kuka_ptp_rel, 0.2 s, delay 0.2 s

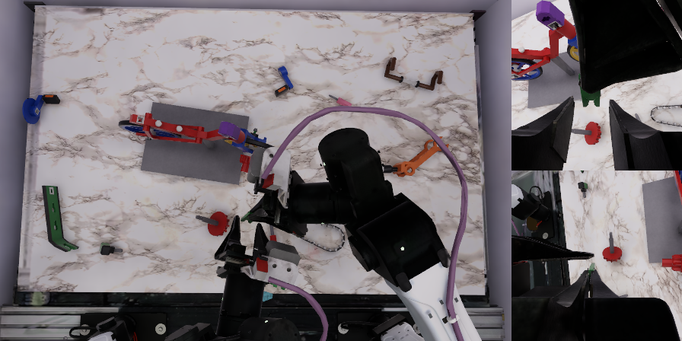R joints 29 97 104 -56 -52 -21, 280 -4 295, -3 89 -46, 93 -15 -34, 5. L joints -69 84 79 -31 -53 -17, 257 6 271, 92 -17 -37, -26 -94 -23, 33. Camera 301 0 853, 8 -1 -100, 0 -100 1

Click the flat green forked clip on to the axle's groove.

R: GRIP(0.0)
L: PTP_REL {A1 -1.73, A2 -0.71, A3 0.67, A4 -2.77, A5 -1.40, A6 -1.79}
L: GRIP(32.9)
